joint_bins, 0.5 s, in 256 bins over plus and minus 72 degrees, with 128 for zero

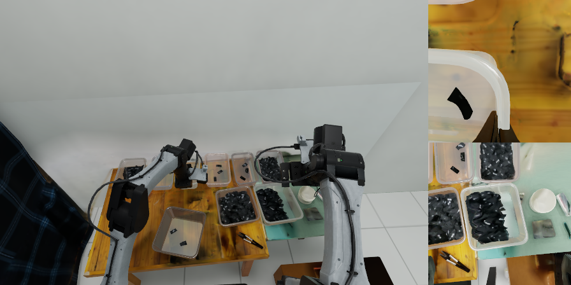R joints -14 78 99 -83 -5 -10, 281 -316 314, 48 -2 -88, -3 -100 0, 98. L joints -24 133 113 -63 0 66, 437 67 54, 11 -6 -99, -99 -1 -11, 2. Camera -88 -58 887, 68 0 -74, -4 -100 -3

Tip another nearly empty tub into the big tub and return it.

128 128 128 128 128 128 255 128 127 137 113 128 128 0
